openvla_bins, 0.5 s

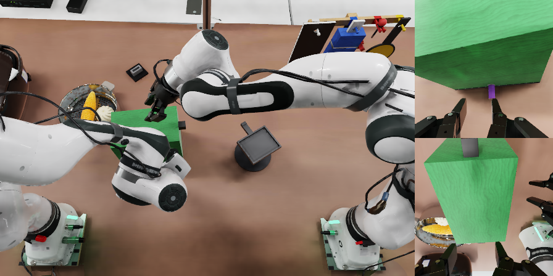R -189 -86 920, -57 40 72, 10 90 -42, 57. L -188 101 999, -31 -11 95, 95 4 31, 37. Camera 1105, 1 -42 -91

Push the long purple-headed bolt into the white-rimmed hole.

128 128 128 128 128 128 160 128 128 128 128 128 128 107
